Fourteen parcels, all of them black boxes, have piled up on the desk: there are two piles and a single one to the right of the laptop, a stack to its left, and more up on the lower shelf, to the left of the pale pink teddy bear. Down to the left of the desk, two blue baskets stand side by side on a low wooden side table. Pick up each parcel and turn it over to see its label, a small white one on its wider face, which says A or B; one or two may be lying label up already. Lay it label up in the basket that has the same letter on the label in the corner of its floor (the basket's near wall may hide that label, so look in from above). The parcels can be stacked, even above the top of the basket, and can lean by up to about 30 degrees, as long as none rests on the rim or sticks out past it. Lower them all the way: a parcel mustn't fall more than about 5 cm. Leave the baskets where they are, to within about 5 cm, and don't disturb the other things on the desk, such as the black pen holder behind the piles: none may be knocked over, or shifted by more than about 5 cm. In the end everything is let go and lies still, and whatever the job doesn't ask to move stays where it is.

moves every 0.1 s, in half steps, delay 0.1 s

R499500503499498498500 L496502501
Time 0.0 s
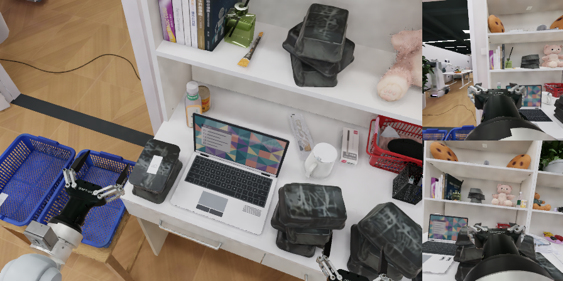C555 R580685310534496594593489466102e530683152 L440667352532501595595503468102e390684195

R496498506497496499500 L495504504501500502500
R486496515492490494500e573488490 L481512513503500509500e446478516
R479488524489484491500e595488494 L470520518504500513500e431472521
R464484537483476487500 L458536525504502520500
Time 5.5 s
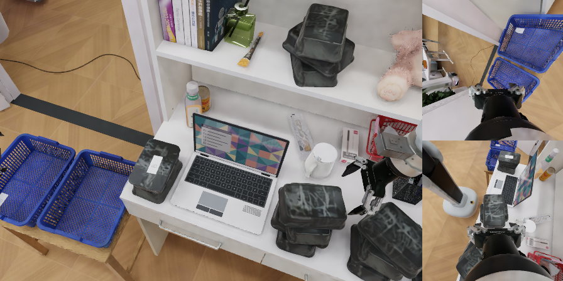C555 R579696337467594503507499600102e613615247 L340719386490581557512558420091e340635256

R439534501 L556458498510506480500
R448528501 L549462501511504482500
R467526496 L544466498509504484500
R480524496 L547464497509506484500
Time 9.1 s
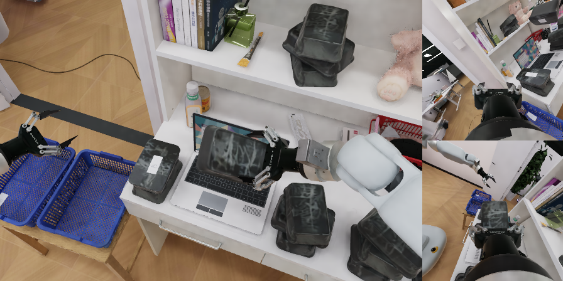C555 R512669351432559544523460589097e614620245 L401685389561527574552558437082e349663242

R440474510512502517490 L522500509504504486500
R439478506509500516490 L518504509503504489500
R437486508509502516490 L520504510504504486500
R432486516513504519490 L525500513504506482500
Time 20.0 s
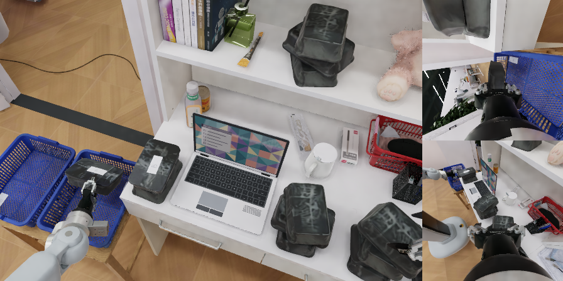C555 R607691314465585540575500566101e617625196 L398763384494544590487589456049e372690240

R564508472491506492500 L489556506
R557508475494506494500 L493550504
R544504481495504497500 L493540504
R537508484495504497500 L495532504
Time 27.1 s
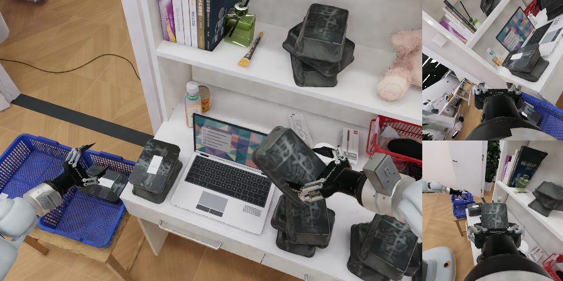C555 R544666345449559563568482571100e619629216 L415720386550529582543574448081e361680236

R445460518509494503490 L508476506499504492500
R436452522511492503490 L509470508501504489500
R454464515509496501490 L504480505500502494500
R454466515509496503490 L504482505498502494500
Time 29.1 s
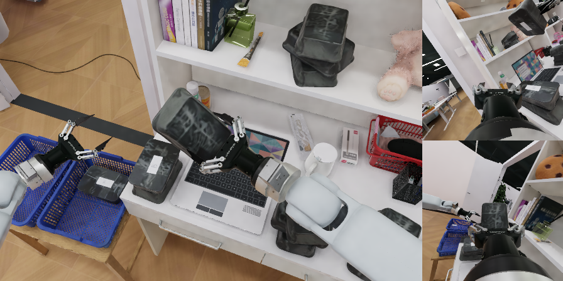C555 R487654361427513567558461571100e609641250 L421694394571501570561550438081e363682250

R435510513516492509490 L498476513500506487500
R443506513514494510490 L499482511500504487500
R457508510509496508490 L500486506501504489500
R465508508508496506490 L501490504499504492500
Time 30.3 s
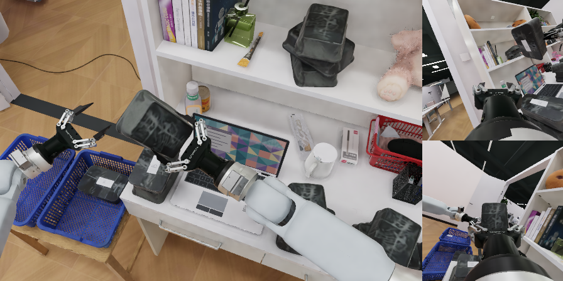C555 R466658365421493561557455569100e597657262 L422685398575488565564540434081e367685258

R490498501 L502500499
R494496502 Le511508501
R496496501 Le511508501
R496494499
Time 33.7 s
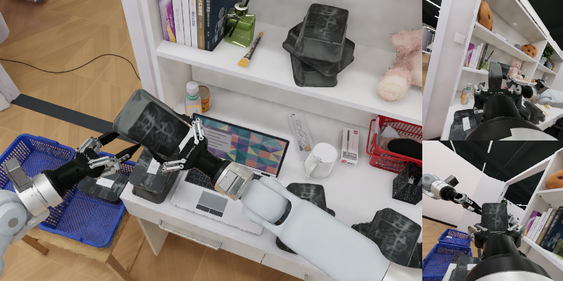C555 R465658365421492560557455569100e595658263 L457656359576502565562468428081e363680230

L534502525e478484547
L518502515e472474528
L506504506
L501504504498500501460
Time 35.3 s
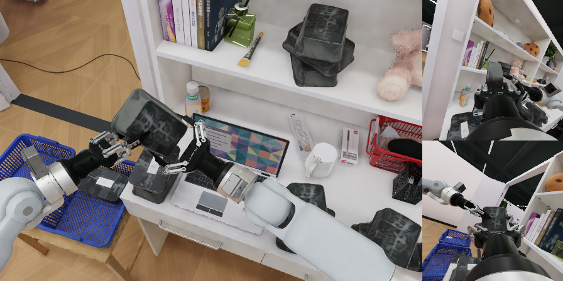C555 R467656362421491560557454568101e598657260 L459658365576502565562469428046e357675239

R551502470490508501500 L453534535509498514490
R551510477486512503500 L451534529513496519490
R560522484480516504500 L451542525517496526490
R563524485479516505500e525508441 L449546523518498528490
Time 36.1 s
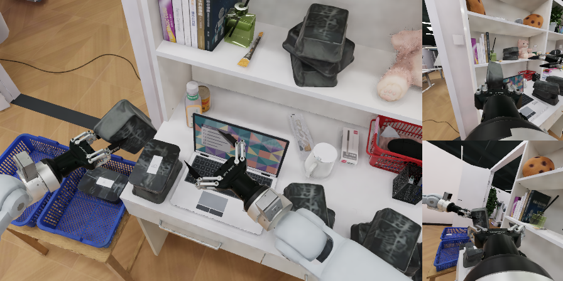C555 R491662355435505576573475564101e609655240 L440677375571513569568509428046e352667238

R564524489478518503500 L450546521518496528490
R561526486478518503500 L450546521518496528490
R564526489479518505500 L450546521518498528490
R563526487479518505500 L450548521518498528490
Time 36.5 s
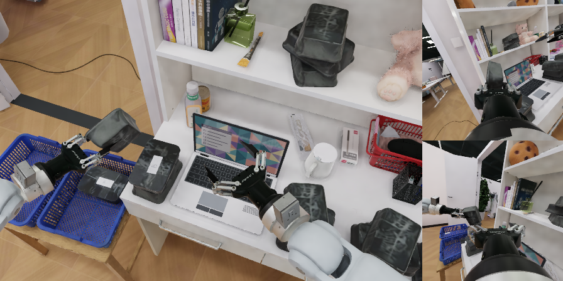C555 R503666353445515582582488556101e612652231 L430687379566518572565533432046e350664238

R566526489478520503500e509494457 L450548521518496530490
R563524487478518503500e508496460 L450548521518496528490
R561524488479518505500 L452544520518496528490
R564524489478518503500 L448544522515496527490
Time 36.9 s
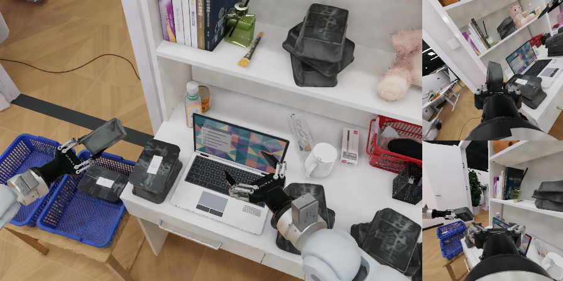C555 R516671351456527586589500546101e614649223 L419698382560522577557556439046e349663238

R563526487478518503500 L449542519513496525490
R566522489480518503500 L443540519506494525490
R564522489478518503500 L442536517502494525490
R565520487480518503500 L439534518500492525490
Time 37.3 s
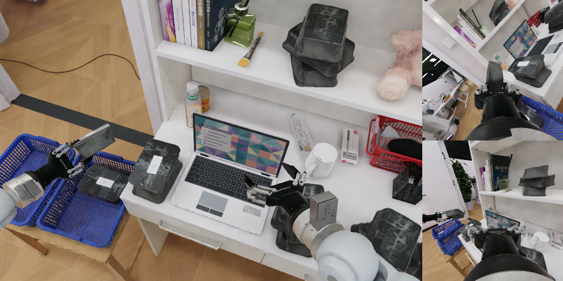C555 R529676349466540585594510533101e616646218 L409708386553528580546570445046e349662239

R563516481484518501500 L437534519497492524490
R562518477483518499500 L439530518497492524490
R558516472485518499500 L439532518497492524490e497494509
R559514470487518498500 L440534516497492524490e497496509
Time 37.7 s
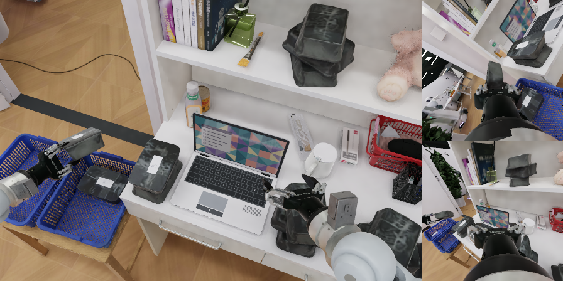C555 R541680345476551583597515518101e617641212 L396716389543539582535576446046e347658241

R556516466487516498500 L440534516499492523490
R558518466487516498500 L441532518499492523490
R558518464485518499500 L441534518497492524490
R558518464484518497500 L441530520497492524490
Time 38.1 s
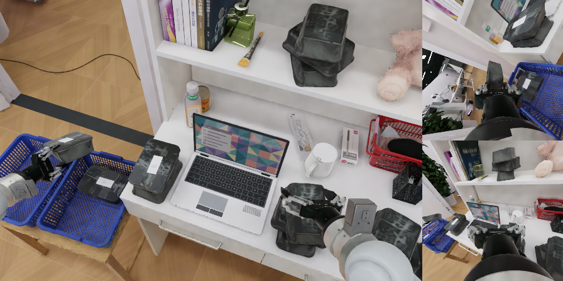C555 R553684338487560579599517504101e617636206 L384725391530547583523581445046e346657244

R556514466486516496500 L441532518497492524490
R558514466487516498500 L441534518498492526490
R558514466487518498500 L441534518498492526490
R558516466487518498500 L441532518499492523490
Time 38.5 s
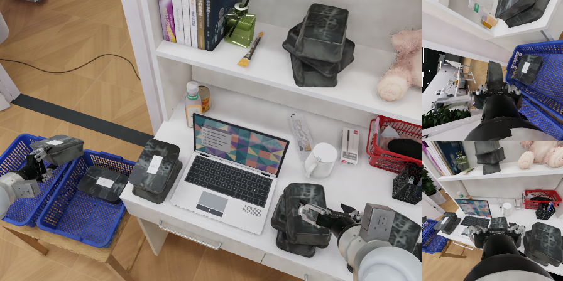C555 R564687331497568573598516490101e617632200 L371733394516554583510582444046e346655249

R556516466487516498500 L439532518499492523490
R560516465486518496500 L438534516497492524490
R563514466486518496500 L439532518497492524490
R560514465487518498500 L439532518498492526490
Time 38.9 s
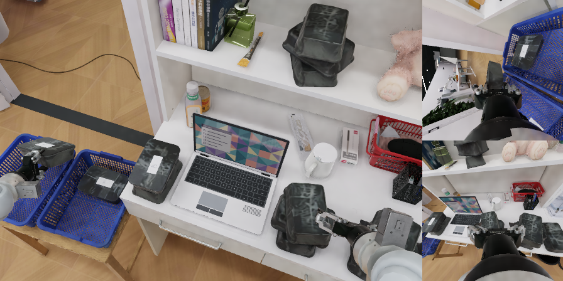C555 R575691323506575566596513477101e617629196 L359741397501557582498582443046e346656254

R563514466487518498500 L438534516498492526490
R563516466485518499500 L438536516499492523490
R564516466485518499500 L439540514497490522490
R563514466487518498500 L439538514497490522490
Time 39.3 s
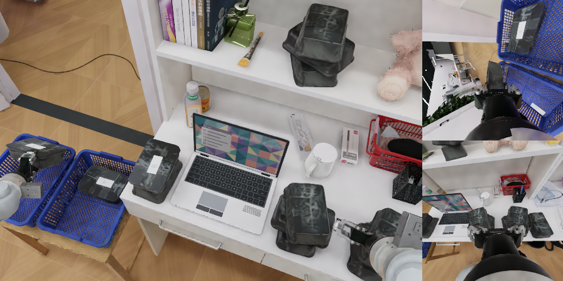C555 R586694316514582556593509464101e616626193 L347749400486557581486580441046e349661259

R564516464486518496500 L452546514499494515490
R564516464484518497500 L461560511499494509490
R559514468487518498500 L466560507500496506490
R551518475491514499500 L473554507
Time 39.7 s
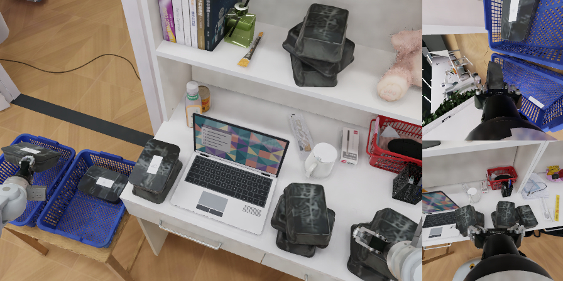C555 R597698309521587545588504452101e616625191 L339760402477556579480577440046e355669264

R541524478491512499500 L477550506
R533526478491510499500 L485544505
R524522484494508500500 L487536504
R518520485494506500500 L487526504
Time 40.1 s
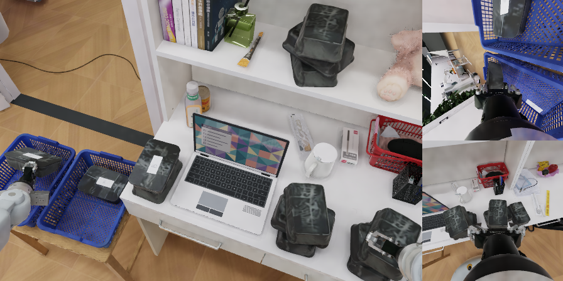C555 R605701305525589539584500445101e616625190 L335770403477556580479577440046e361675268

R513522489 L491522503
R508522493 L493516504
R506520494 L495514504
R506518494 L495510504
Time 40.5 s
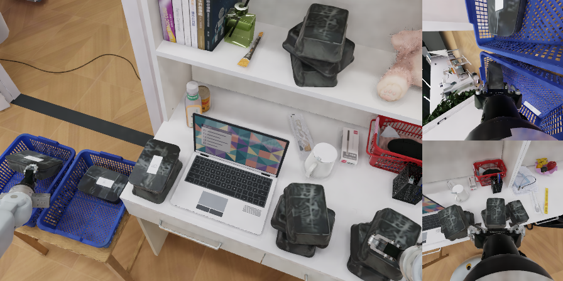C555 R607704304526589537583500444101e616625190 L334775403476556579479577440046e364678270

R506518494 L495510504
R506514494 L497508505
R506512494 L499506504
R507512496 L499504504
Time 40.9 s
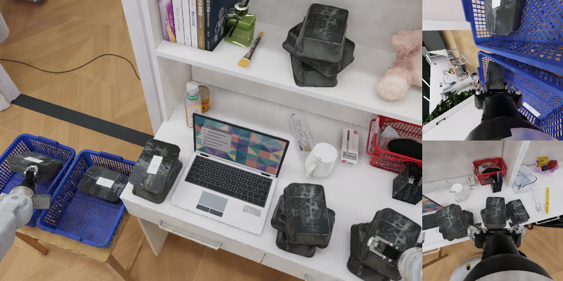C555 R607706304525589537583500444101e616625190 L333777403476556579479577439046e366680271

R505510496 L499502504
R504506494
R503506495 L501496504
R503506497 L503496503
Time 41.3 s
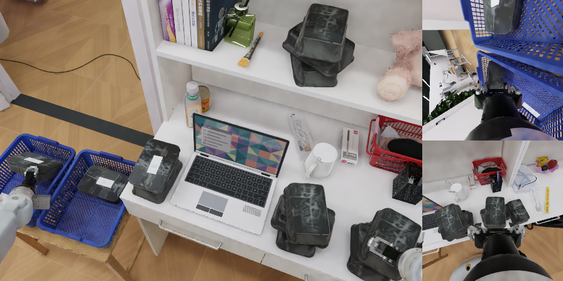C555 R607707304526589537583500444101e616625190 L333778403476556579479577439046e367680272

R503504497 L501496504
R503502497 L501496504
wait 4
R503502503 L501500502
R504504505 L501504504
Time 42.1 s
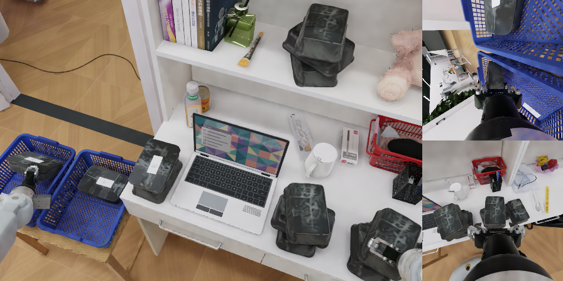C555 R608707304526589536582499443101e616625191 L333778404476556579479577440046e368680273

R517516526 L505518515499498503490
R530526547501502502500 L508532525
R525522536 L508526518
R526520534 L495522510
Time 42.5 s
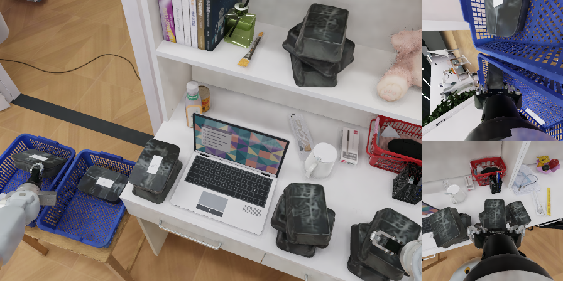C555 R612710309526589536582500443101e617629195 L336781408476555580479577440046e373683278

R531522542 L496522512
R528524539 L503518508498500501520
R522520533499502503500 L497512499499498503520
R511520520 L490498489499498503517
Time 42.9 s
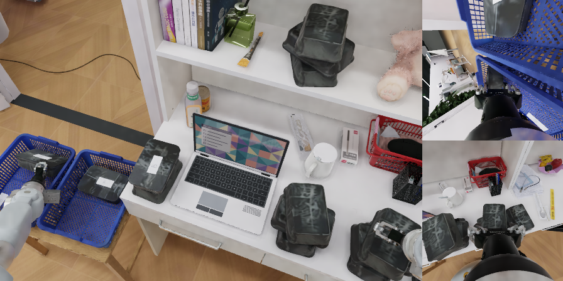C555 R618715316526590536582500442101e617633201 L336784410475556579479577440054e377684282

R506520513 L496492482498500501506
R502526506 L487472468
R499530504 L484458457
R499524503 L492446458501504497500
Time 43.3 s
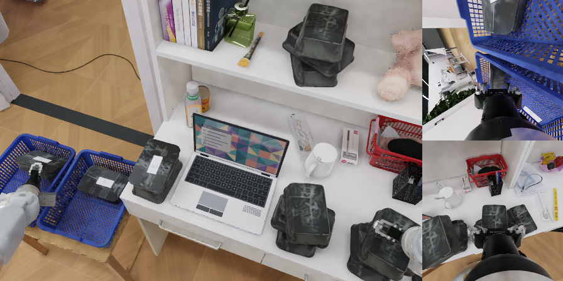C555 R619720318525590536582500442101e617635203 L333780405473556578479576439065e371682276

R499514503 L505442465502506493500
R499508503 L505456477501504496500
R497504503500500500460 L516454484501504489516
R497500503500500500460 L525442485501506483516
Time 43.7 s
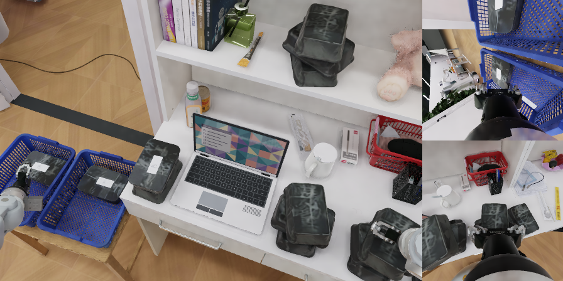C555 R619723318525590535581500442101e617636204 L332770398478557579482578439068e359674265

R497500503500500500460e501490504 L515450493501506489511
R497488503500500500460e503484501 L529462499502506487500
R496474501500498500460 L540466495500506481500
R487450506506496498490 L539462497500506481500
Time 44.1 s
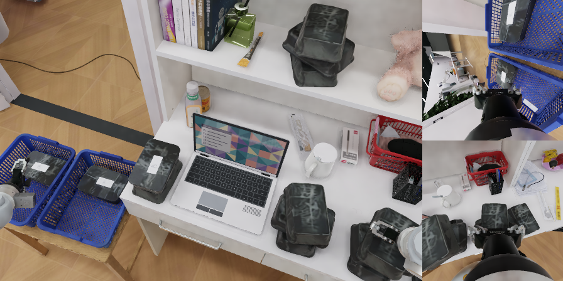C555 R619722318525590535582500442101e618635205 L337761397487558580489580441081e353667260

R475434513510494499490 L541462503502506480500
R477448512506494500490 L528482497500506487500
R470456516508492497490 L520486497499504492500
R454452522511488496490 L523484499498504488500
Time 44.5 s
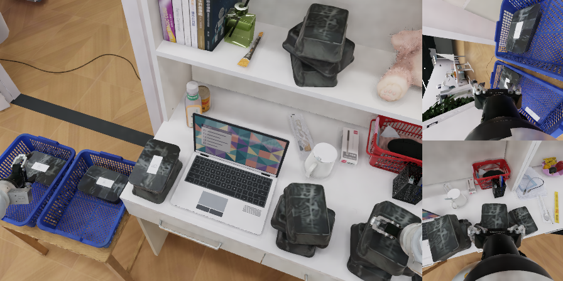C555 R615713320524589539584501445101e618632203 L343754397497558581497581442081e350662257

R443446525513486496490 L527480499500504487500
R468464517508492497490 L513486500500502494500
R466466518508492497490 L518490496499502492500
R453458522509490497490 L522484497501504489500
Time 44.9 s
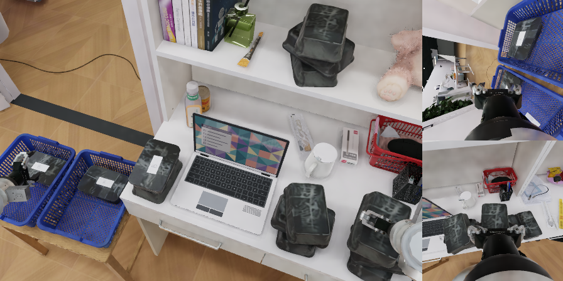C555 R607706323523586546588502452101e618632203 L348751397503558581502581442081e349661256

R438450529514488497490 L525480500500504487500
R455462523510492499490 L516488499499502492500
R456464521508490497490 L516486499500504494500
R447456524511488496490 L524486496501504489500
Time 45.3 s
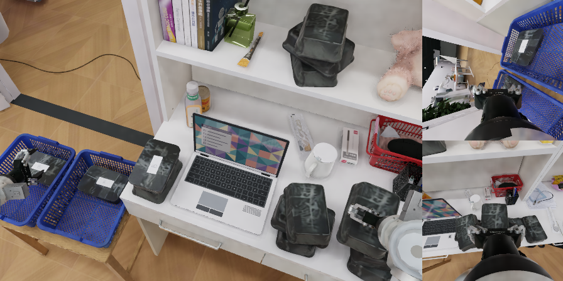C555 R598699327522583552590503457101e618632204 L352747397509557582507581442081e348659255

R437450527513486496490 L525480500500504487500
R456464521508492497490 L518488498499502492500
R456462521508492499490 L516486499499502492500
R448456526512488498490 L522484497499504490500
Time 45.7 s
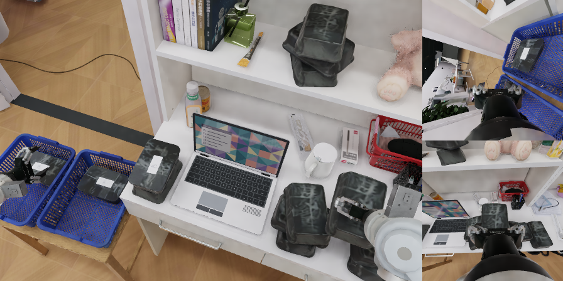C555 R588692331520579558593503464101e618634207 L357744397515556582513581443081e347658255

R437450527513486496490 L523482499501504489500
R456464519508492497490 L516488499499502492500
R454462522510492499490 L518490498499502492500
R447456524511490496490e501494529 L525484498501504489500
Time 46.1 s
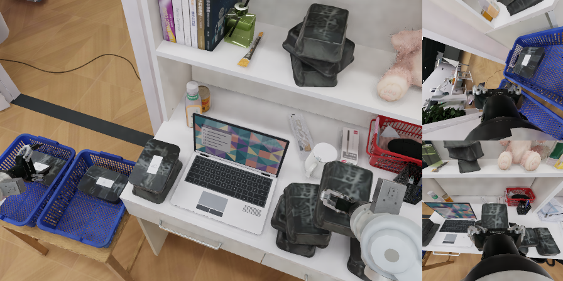C555 R579685335517575564596504471101e618635212 L361740398520554582518580443081e347658254

R437450525511486496490e502492537 L527482497500504487500
R456464519508490497490 L518490496499502492500
R458466518508490497490 L518490496499502492500
R448460522509488497490 L524488496500504487500
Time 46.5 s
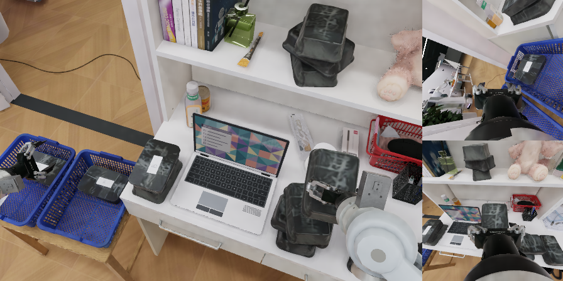C555 R569678339513571570597503478101e618635218 L366736398526552582523579443081e347657253

R439452525511488496490 L527484497500504487500
R457462516509492497490 L516492497499502492500
R455462517509490497490 L518488498499504492500
R448456522511488496490e498482539 L522488497498504488500
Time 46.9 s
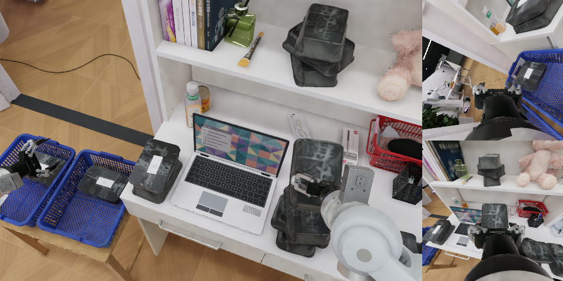C555 R560672342510566574599502485101e618636225 L370733398532549581527577442081e347658253

R437450525511486496490e496478546 L525482498500502487500
R459464516508492497490 L516488499501502491500
R457466516509492497490 L520490496499504492500
R448460520511488496490 L522488497498502488500
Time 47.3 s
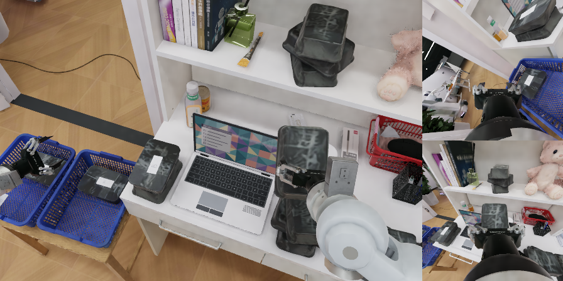C555 R550664347506561579600501492101e617633232 L375729398537546580532575442081e347658252

R436454523511486496490e492476547 L525482500500502487500
R459466516508492497490e496470531 L518490498501504491500
R457470516509488497490 L520486497501504489500
R446470520513484496490 L527482497499502485500
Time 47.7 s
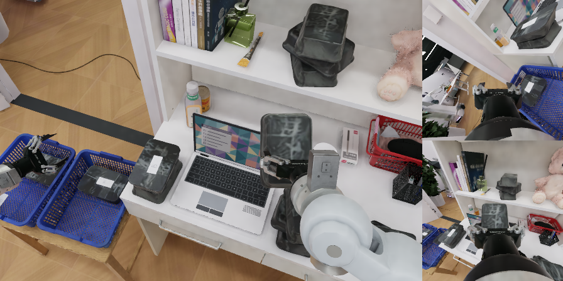C555 R540657350501556583600500499101e615631239 L379726398543543580537572442081e347659252

R446474516513486496490 L525482498500502487500
R441488513516482497490 L534476499501506485500
R429496513520474496490e496502508 L538470500500506481500
R453508503509484497490e499492504 L521484499501502489500
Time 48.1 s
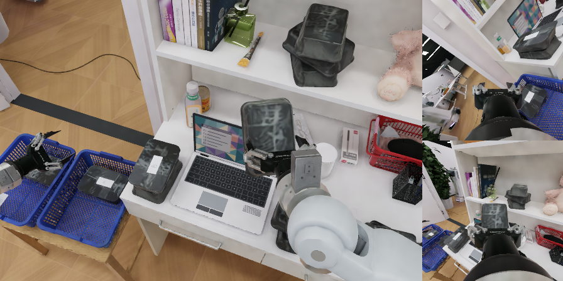C555 R529653355491545589599496512101e614632243 L386720398550537579544568441081e348660252

R454508503512484498490 L525482498501504489500
R436498511522476497490 L537472498501506483500
R426514506520472496490 L540464499504508480500
R427514508518472496490 L542464499504508480500
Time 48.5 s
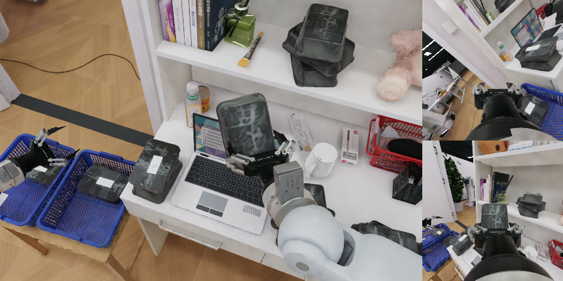C555 R517653356478534591596491526101e613634244 L392714398556530577549563440081e349662253

R430514511520474497490 L538468500502506480500
R430512513522474497490 L539468497502508480500
R430516511520472496490 L541468497502508480500
R433514514520472496490 L538466500503508482500
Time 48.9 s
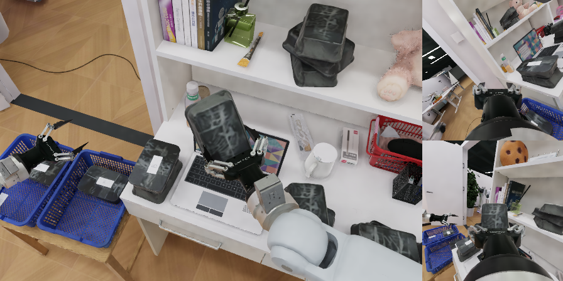C555 R502654359460519589589483543101e611639247 L401705398564519575555557439081e351665254

R433514514520474496490e481530525 L541466497503508482500
R433512514520474497490e478534528 L540466499504508480500e521532506
R431510515521474499490 L543468496504510480500e526536508
R434510516521474495490 L538466500502508480500
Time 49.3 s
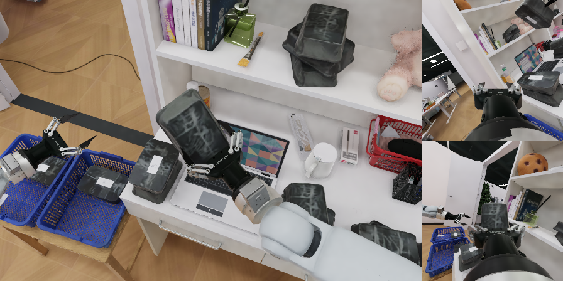C555 R487656361443506582578473557101e608644252 L409697398570507571559550437081e354669256

R435512513520476496490 L534468501503506482500
R446508514518480496490 L532476500501506485500
R457508510514482497490 L527484497500506487500
R467506509511486496490e482514521 L521486499501504491500e522526503
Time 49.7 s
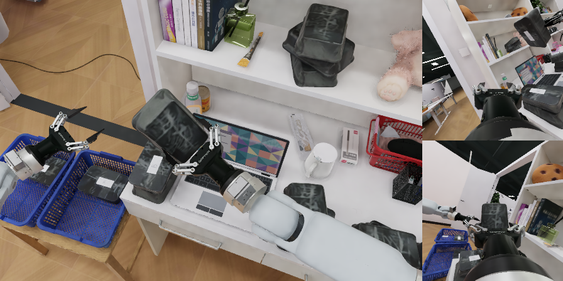C555 R474657363430497571567463565101e602647260 L416690398574497567562544435081e357674258

R473506507509490497490e482514516 L516490499501502491500e523528501
R474500504508490499490 L513490500499502492500
R478498503506492500490 L511492501
R482500504506494498490 L510496499501502496500
